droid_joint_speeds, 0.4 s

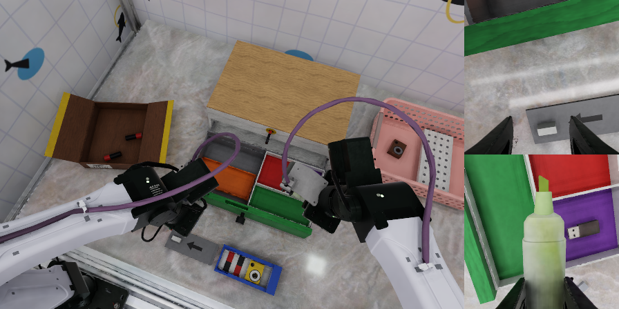R joints 29 104 85 -55 -6 -51, 346 -103 132, 19 22 -96, 97 -20 15, 24. L joints -36 88 57 -54 -3 -23, 230 153 82, 11 -1 -99, -21 -98 -2, 38. Camera 144 0 753, 36 14 -92, 35 -94 0

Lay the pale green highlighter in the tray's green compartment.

[0.15, 0.26, 0.21, -0.03, -0.02, -0.11, 0.86, 0.55, -0.07, -0.06, -0.01, 0.02, 0.80, 0.65]
